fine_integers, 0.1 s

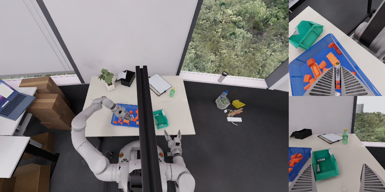R 356 -267 191, 93 -2 -37, -2 -100 0, 119. L 509 119 120, -9 -57 -82, -75 58 -32, 12. Camera -92 4 1378, 57 -2 -82, -1 -100 2
35634,-26714,19076,25895,-247,17588,11931,50939,11875,12007,10894,-24878,7256,1191

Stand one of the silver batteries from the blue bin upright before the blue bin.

35634,-26714,19076,25895,-247,17588,11918,48846,13087,11641,11796,-23060,8195,461
